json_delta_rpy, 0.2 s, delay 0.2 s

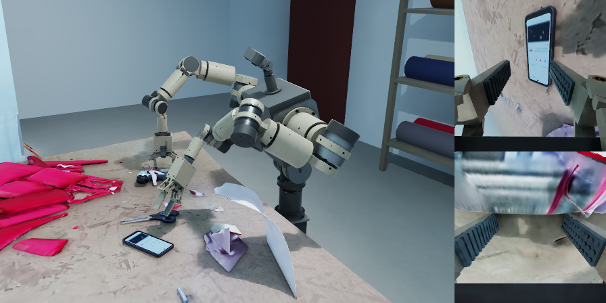R 514 -320 5, -3 -14 -99, 97 -23 0, 73. L 639 272 106, 59 39 -70, -59 -39 -71, 49. Base. Head -8 58. Camera 872 1626 808, -30 -89 -34, -95 32 0

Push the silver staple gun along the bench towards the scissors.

{"right": {"position": {"x": -0.2, "y": 11.7, "z": 0.1}, "rotation": {"roll": 0.0, "pitch": 0.0, "yaw": -1.6}, "grip": 0.95}}
